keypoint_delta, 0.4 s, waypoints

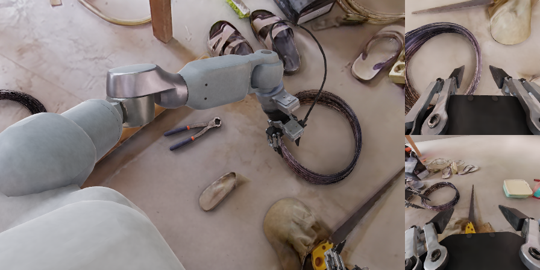R 372 973 4, 57 58 58, 71 0 -70, 101. L 254 1133 303, 36 82 -46, -80 1 -61, 58. Camera 1202, 0 96 29, 100 0 0

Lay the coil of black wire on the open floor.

L522551474499500501493502494
